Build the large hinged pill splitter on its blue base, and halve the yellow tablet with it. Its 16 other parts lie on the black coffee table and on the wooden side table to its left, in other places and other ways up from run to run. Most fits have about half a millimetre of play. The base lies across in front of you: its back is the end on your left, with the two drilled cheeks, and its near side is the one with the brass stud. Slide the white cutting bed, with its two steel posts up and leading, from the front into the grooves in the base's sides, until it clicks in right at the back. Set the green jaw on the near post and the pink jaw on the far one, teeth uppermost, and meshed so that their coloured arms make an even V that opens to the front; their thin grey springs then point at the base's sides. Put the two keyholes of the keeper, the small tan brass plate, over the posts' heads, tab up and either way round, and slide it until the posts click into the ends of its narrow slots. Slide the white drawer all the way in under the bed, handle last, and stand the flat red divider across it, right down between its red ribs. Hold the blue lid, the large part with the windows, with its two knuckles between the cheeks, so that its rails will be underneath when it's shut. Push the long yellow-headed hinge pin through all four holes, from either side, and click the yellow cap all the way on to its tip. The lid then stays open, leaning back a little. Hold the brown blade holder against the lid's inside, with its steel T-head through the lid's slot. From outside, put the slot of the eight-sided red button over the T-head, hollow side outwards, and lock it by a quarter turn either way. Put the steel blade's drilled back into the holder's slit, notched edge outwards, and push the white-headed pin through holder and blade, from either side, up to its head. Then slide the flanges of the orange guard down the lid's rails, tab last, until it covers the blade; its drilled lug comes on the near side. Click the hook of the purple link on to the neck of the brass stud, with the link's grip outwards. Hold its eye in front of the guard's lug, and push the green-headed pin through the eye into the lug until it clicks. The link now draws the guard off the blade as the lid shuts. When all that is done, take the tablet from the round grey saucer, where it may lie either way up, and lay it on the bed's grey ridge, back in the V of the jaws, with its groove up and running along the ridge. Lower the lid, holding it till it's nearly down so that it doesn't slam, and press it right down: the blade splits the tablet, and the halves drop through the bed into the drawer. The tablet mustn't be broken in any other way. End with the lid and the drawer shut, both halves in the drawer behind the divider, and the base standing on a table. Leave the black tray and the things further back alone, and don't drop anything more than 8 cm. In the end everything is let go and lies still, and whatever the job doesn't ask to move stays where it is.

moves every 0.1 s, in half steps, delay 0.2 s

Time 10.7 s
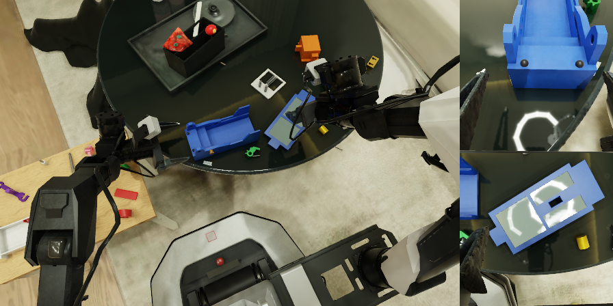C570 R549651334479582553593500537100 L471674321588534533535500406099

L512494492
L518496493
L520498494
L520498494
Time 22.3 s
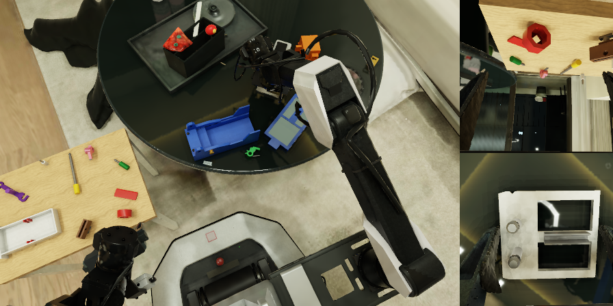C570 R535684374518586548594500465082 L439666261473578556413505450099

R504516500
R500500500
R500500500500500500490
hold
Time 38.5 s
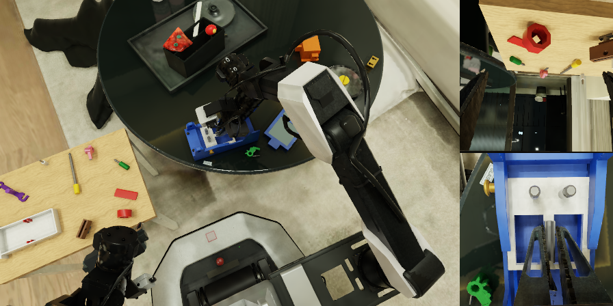C570 R494675328453587484468500595009 L439666261473578556413505450099

R489500495
R489498495
R489498495
R493500497
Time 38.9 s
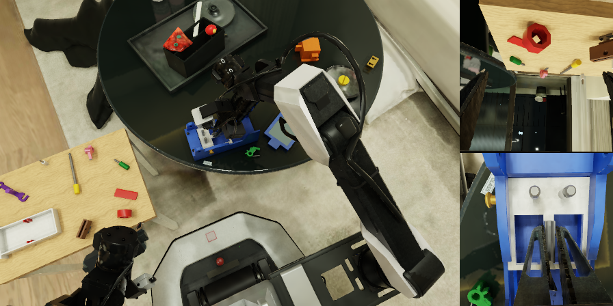C570 R492675327453587484467500595009 L439666261473578556413505450099

R493500497
R493498497
R493498497
R493498497
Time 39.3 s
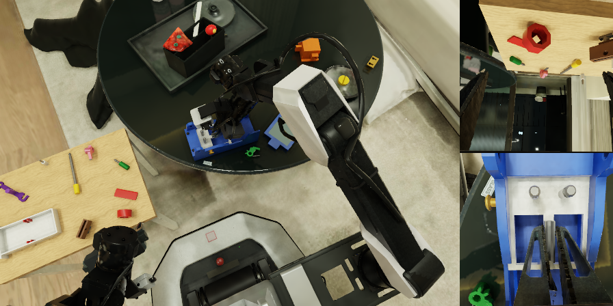C570 R492675327453587484468500595009 L439666261473578556413505450099

R495498498
R496498498
hold
hold
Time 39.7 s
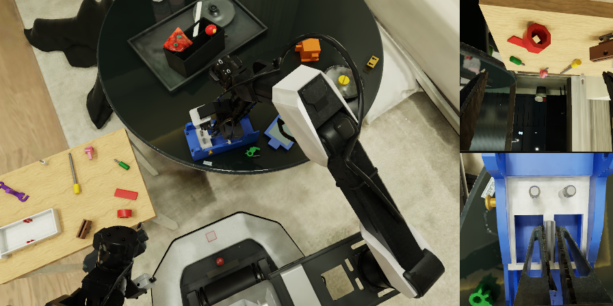C570 R491675327453587484468500595009 L439666261473578556413505450099

R505500502500500500514
R512500508502500501510
R516488509501502498507
R525476509
R524466511
R524464515
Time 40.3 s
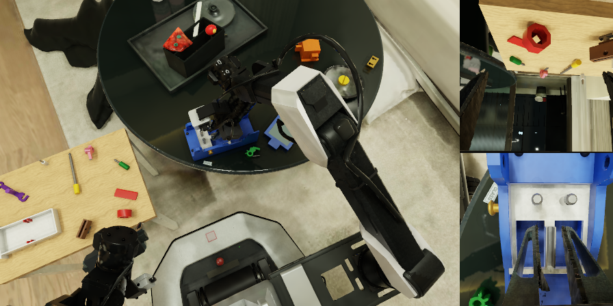C570 R490674326452586483466499594018 L439666261473578556413505450099

R526466516
R525466513
R521480512
R517492510
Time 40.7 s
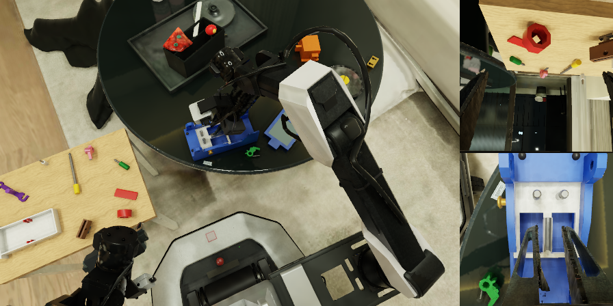C570 R492667327452586484466499594018 L439666261473578556413505450099

R517502510
R518504508
R517504510
R518504508
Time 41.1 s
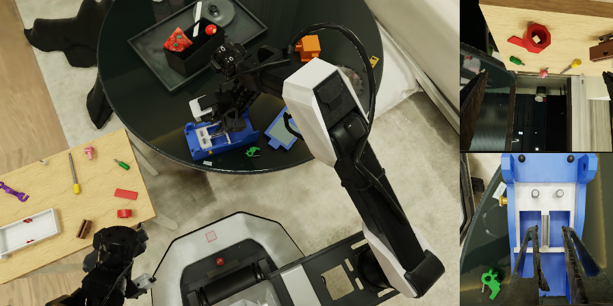C570 R492665327452586484466498594018 L439666261473578556413505450099

R515504506
R507502503
R504502502
hold
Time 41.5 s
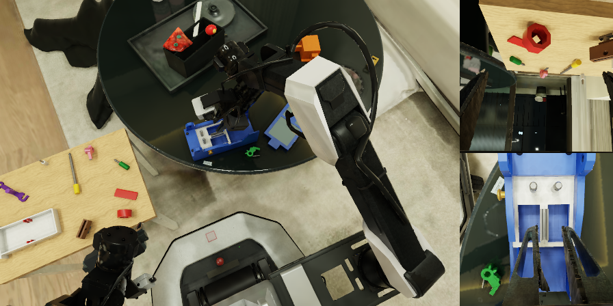C570 R494665328452586484468499595018 L439666261473578556413505450099

hold
hold
R516494514501514498500 L498494510507488490460
R531490525502530495500 L494490519512476479460
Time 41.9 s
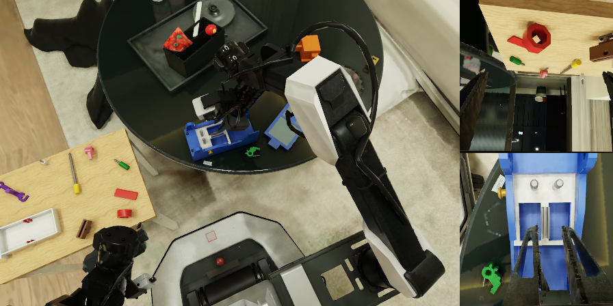C570 R494665328453587484468500595018 L439666261473578556413505450099

R559478535503552493500 L490486533519462467460
R574466540505564493500 L487484544525450459460
R588458533505568498500 L483486547525448454472
R589458526506568501500 L483486549525448454488
